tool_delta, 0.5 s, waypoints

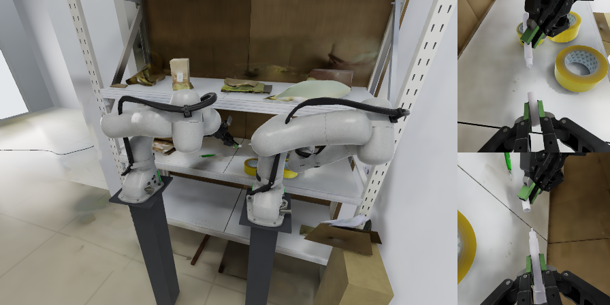R 178 561 1153, -52 45 72, -8 -87 49, 14. L 46 584 1174, 79 62 -3, -7 5 -100, 15. Camera 681, 0 47 88, 100 0 0

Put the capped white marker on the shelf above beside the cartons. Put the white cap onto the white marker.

R502501500500502496486 L505501499499501502486
